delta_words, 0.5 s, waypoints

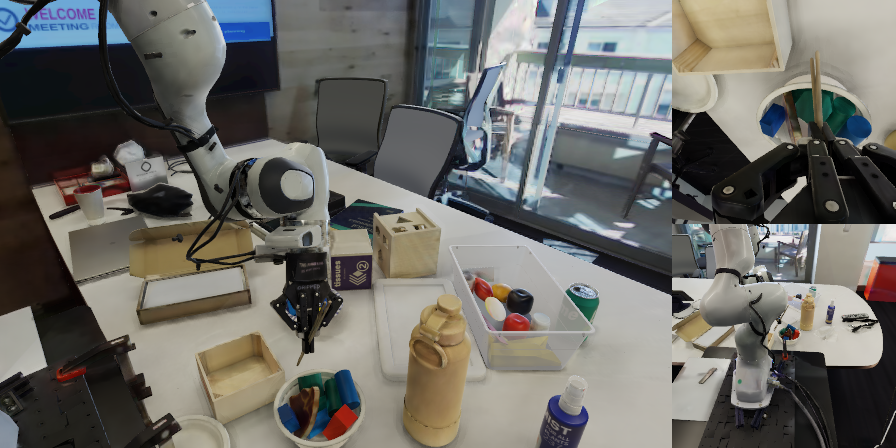R -58 508 541, 0 89 -46, 92 17 34, 5. Camera 635, -1 45 89, 100 2 0

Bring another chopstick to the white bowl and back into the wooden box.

R right 3 down 11 away 7 tipaway 2 cw 1 close 5
